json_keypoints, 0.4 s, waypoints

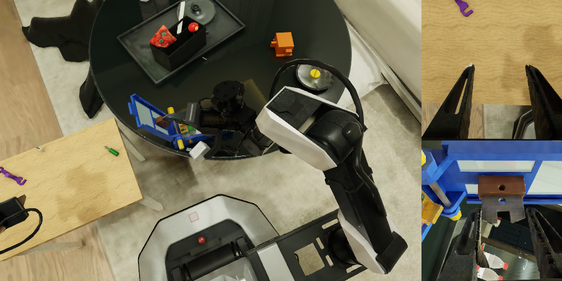R 453 -60 132, 54 77 -33, 4 37 93, 39. L 389 355 153, 58 3 -81, 5 -100 1, 49. Camera 157 -33 742, 31 -13 -94, -39 -92 0
{"right": {"points": [388.5, -153.0, 172.7, 451.7, -71.1, 104.9, 454.1, -49.0, 160.0]}, "left": {"points": [318.9, 352.3, 251.0, 390.4, 321.1, 153.5, 386.7, 389.6, 153.0]}}

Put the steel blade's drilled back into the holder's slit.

{"right": {"points": [388.7, -152.4, 164.9, 452.1, -65.6, 106.6, 454.0, -50.1, 150.5]}, "left": {"points": [319.0, 352.3, 251.0, 390.5, 320.6, 153.6, 386.8, 389.8, 153.1]}}
